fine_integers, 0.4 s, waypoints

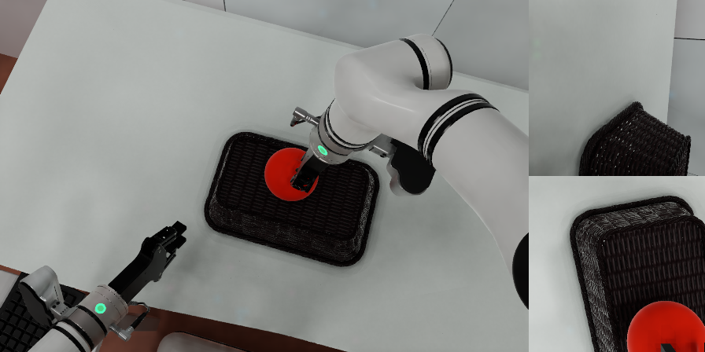R 381 12 205, 1 17 -98, -99 17 2, 29. L 252 175 110, 84 -31 -45, 47 0 88, 24. Camera 154 4 914, 27 8 -96, 28 -96 0
38127,1228,20490,-19438,23074,1966,2863,25163,17482,10971,16178,13356,6534,2353

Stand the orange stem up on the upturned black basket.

37966,1243,21088,-19427,23044,2016,2964,25168,17489,10977,16179,13335,6536,2292
